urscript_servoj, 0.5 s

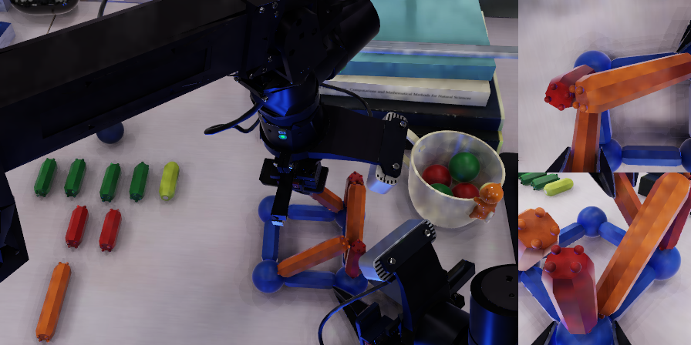R joints 25 106 17 68 -19 -8, 307 -90 19, 63 67 -38, 73 -69 0, 34. L joints -40 134 125 -65 0 59, 393 -33 75, 16 -18 -97, -97 15 -19, 17. Camera -41 -26 609, 63 6 -77, 10 -100 0
servoj([0.4277, 1.8548, 0.2905, 1.1787, -0.3361, -0.1355]) # right
rq_move(158) # right
servoj([-0.7021, 2.3311, 2.1733, -1.1302, -0.0049, 1.0341]) # left
rq_move(205) # left

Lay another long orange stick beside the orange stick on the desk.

servoj([0.4237, 1.8561, 0.2939, 1.1777, -0.3290, -0.1318]) # right
rq_move(255) # right
servoj([-0.6389, 2.3350, 2.1783, -1.1112, 0.0112, 1.0585]) # left
rq_move(255) # left
